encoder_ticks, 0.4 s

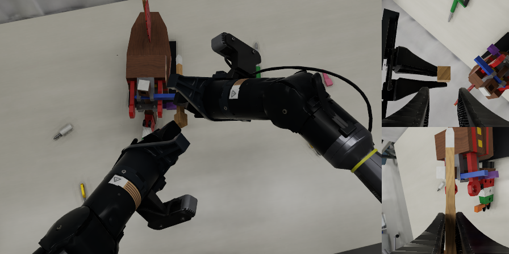R joints 31 94 -80 28 43 35, 349 -8 263, 37 59 -71, -17 -71 -68, 9. L joints -51 74 -55 38 24 79, 283 29 288, 71 -48 -52, -4 70 -72, 27. Camera 76 18 904, 33 -4 -94, -13 -99 0
2404,3122,1138,2366,2542,2451,9,1466,2888,1419,2481,2317,2942,27

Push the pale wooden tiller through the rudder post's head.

2404,3122,1137,2372,2542,2444,0,1465,2890,1415,2481,2322,2946,26
